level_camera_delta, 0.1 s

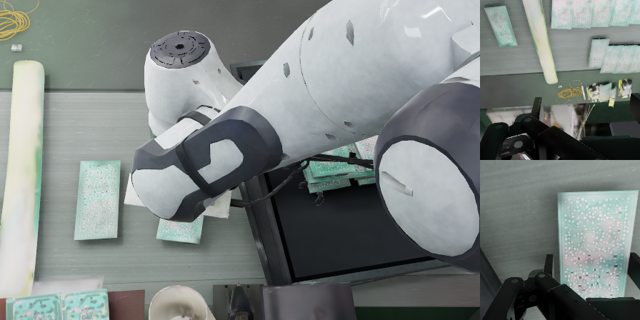R -33 840 491, 0 100 0, -99 0 11, 75. L -357 441 340, -2 87 50, -100 -1 -3, 88. Camera 852, 5 82 57, 100 -6 0

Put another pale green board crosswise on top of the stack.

R499500500500500500459 L500500500500500500501
